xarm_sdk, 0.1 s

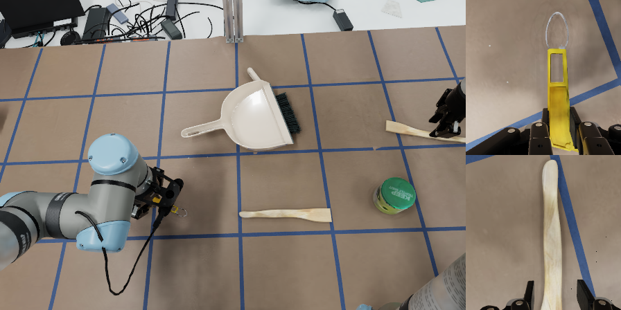R 592 -564 47, 0 0 -100, -96 27 0, 45. L 400 225 59, 2 8 -100, -91 40 1, 22. Camera 178 -17 824, 41 4 -91, -2 -100 -5
right.set_servo_cartesian([592.0, -564.1, 47.3, 179.9, 0.1, -105.5])
right.set_gripper_position(439)
left.set_servo_cartesian([399.6, 225.3, 59.1, 179.3, 4.8, -113.9])
left.set_gripper_position(211)

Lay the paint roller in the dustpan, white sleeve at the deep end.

right.set_servo_cartesian([591.9, -564.0, 47.1, 179.9, 0.1, -105.6])
right.set_gripper_position(433)
left.set_servo_cartesian([405.2, 221.7, 62.5, 179.9, 4.9, -113.5])
left.set_gripper_position(4)
